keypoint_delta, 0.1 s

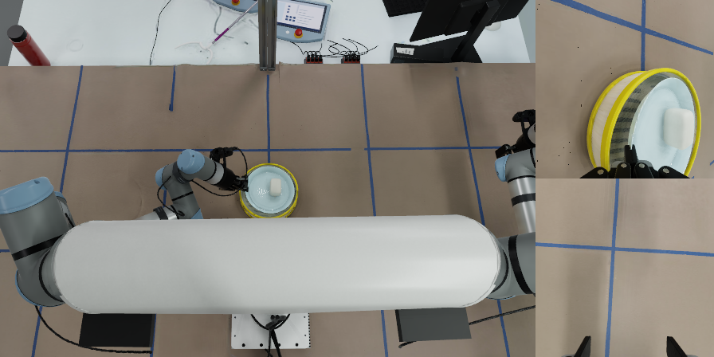R 847 1426 622, 4 100 -1, 100 -4 4, 88. L -78 1555 561, 54 84 0, 84 -54 0, 3. Camera 1636, 0 93 36, 100 0 0

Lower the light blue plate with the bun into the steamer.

L501505499497502499504498499
